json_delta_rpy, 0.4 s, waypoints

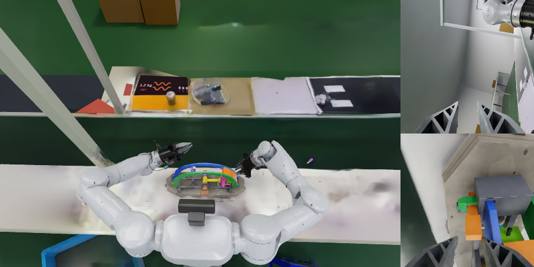R 393 -185 103, -11 57 -81, -99 -1 13, 20. L 455 64 293, 34 -91 26, -9 -30 -95, 17. Camera -124 -32 1317, 53 4 -85, 3 -100 -2

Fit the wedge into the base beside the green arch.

{"right": {"position": {"x": 0.8, "y": -7.9, "z": 11.2}, "grip": 0.23}, "left": {"position": {"x": 0.0, "y": 0.1, "z": 0.1}, "rotation": {"roll": 0.0, "pitch": 0.0, "yaw": 0.1}}}
